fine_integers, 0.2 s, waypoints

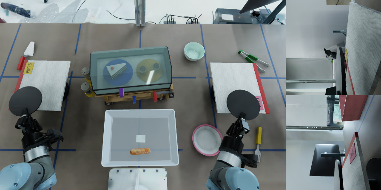R 313 -450 160, 85 -53 -3, -3 1 -100, 6. L 353 471 158, 89 46 -3, -3 -2 -100, 6. Camera 177 -26 811, 35 -1 -94, -2 -100 0
31271,-44999,15964,-9142,16365,-15896,592,35310,47064,15842,-14284,8610,-8384,582

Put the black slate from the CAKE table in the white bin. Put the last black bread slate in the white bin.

28604,-38260,18203,-5484,20449,-12590,0,35270,47032,15834,-14302,8640,-8334,10
